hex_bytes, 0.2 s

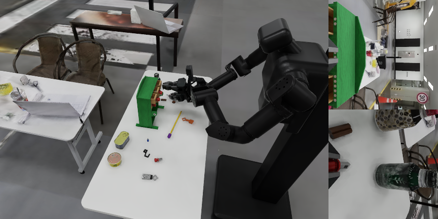R 58 1023 1224, -72 47 51, 57 -1 82, 19. L 7 767 1011, -97 12 20, 20 0 98, 9. Camera 1042, 0 69 73, 100 0 0

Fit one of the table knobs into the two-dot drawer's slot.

800800800800800800FFF8278018F3800800800FFF
